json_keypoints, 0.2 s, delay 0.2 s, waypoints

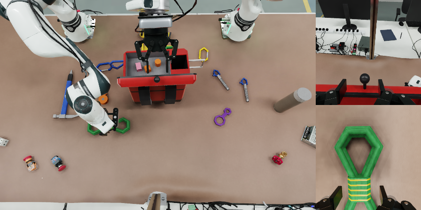R 631 -264 38, 0 0 -100, 100 6 0, 70. L 542 16 485, 76 4 -65, 7 -100 2, 60. Camera 863 31 1039, -33 -2 -94, -1 100 -2
{"right": {"points": [630.4, -264.0, 158.5, 586.1, -266.4, 38.3, 675.5, -261.3, 38.7]}, "left": {"points": [451.6, 11.9, 563.0, 545.1, -23.5, 485.5, 539.8, 56.2, 483.9]}}

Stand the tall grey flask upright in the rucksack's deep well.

{"right": {"points": [627.1, -264.5, 172.7, 582.2, -267.5, 52.7, 671.7, -261.9, 52.6]}, "left": {"points": [409.4, 140.3, 544.2, 496.0, 93.0, 456.5, 495.0, 202.4, 465.2]}}
